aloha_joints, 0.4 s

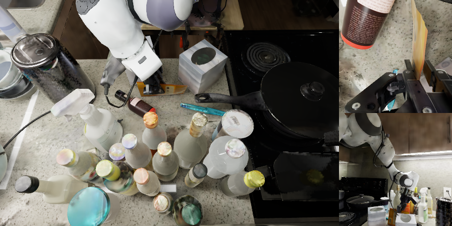R joints 5 30 -21 -108 34 123 -117, 584 -83 77, -7 33 -94, -99 12 11, 24. Camera 936 -54 592, -45 0 -90, 0 100 0
[0.091, 0.515, -0.370, -1.890, 0.597, 2.138, -2.047, 0.27]

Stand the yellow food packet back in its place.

[0.046, 0.499, -0.341, -1.886, 0.602, 2.116, -2.068, 0.27]
